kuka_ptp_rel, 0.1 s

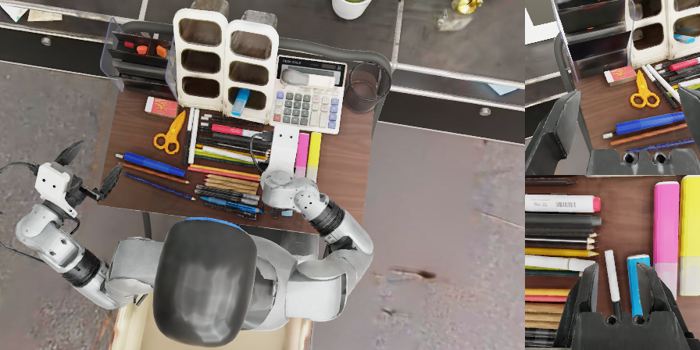R joints -25 -24 41 -25 104 37 -90, 242 -57 41, 49 3 -87, 2 -100 -3, 34. L joints 19 23 72 -37 -16 49 -83, 174 282 170, 90 -33 -28, -34 -94 3, 84. Camera 46 -43 1014, 17 2 -99, 16 -99 1

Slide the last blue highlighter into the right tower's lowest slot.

R: PTP_REL {A1 3.97, A2 -3.78, A3 -1.06, A4 -4.83, A5 0.35, A6 0.66, A7 1.61}
R: GRIP(33.3)
